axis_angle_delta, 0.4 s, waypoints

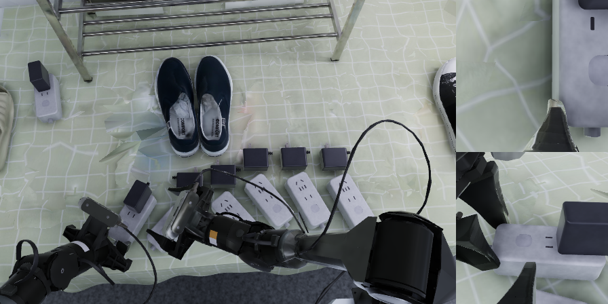R 199 107 90, 45 77 -45, 87 -48 6, 83. L 164 217 32, 37 -25 -90, -55 -84 0, 50. Camera -3 -6 854, 39 -2 -92, -7 -100 0

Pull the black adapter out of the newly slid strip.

right position: 2.4 3.9 -2.0; rotation: 0.88 0.19 -0.43 5.7; gripper: 8.3
left position: -0.2 0.0 0.0; rotation: -0.22 0.69 -0.69 0.2; gripper: 4.8
